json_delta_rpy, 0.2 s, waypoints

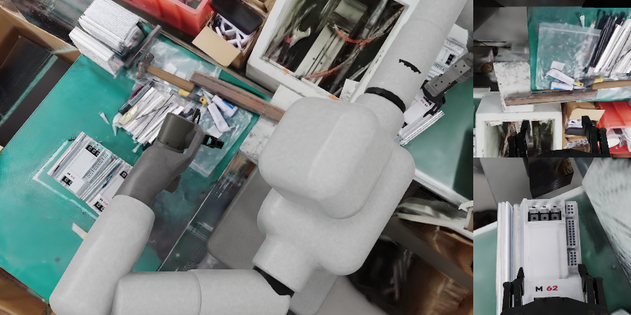R -132 -485 129, 20 53 -83, 94 -34 1, 67. L 304 -2 358, 3 -30 -95, 99 12 0, 71. Camera 71 205 1414, 13 -19 -97, -84 -55 0

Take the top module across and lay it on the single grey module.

{"right": {"position": {"x": -3.2, "y": 1.1, "z": 1.0}, "rotation": {"roll": 0.1, "pitch": 0.5, "yaw": 0.2}, "grip": 0.35}, "left": {"position": {"x": 0.0, "y": -0.1, "z": 0.1}, "rotation": {"roll": 0.1, "pitch": 0.0, "yaw": -0.1}, "grip": 1.00}}
